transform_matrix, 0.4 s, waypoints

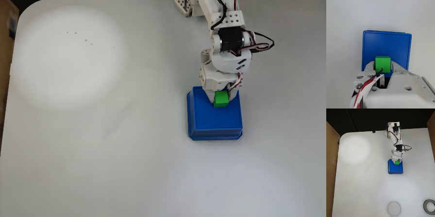R 274 13 70, 24 -1 -97, 0 -100 1, 23. Camera 474 -108 610, -33 0 -94, 8 100 -3
matrix: 0.970 -0.004 0.242 0.274 -0.002 -1.000 -0.008 0.013 0.242 0.007 -0.970 0.070; gripper: 0.023

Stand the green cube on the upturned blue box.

matrix: 0.970 -0.004 0.242 0.274 -0.002 -1.000 -0.008 0.010 0.242 0.007 -0.970 0.067; gripper: 0.000
